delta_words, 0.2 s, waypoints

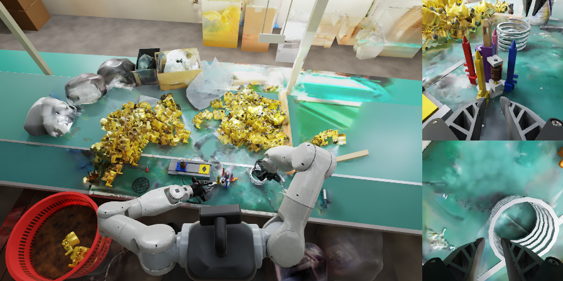R 308 1198 534, 5 100 8, -67 -3 75, 23. L -7 1235 497, 76 49 42, 47 2 -88, 18. Camera 1310, -1 84 54, 100 1 0

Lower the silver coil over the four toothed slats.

R right 0 L right 1 down 9 near 3 tipnear 1 ccw 6 tipright 2 close 1
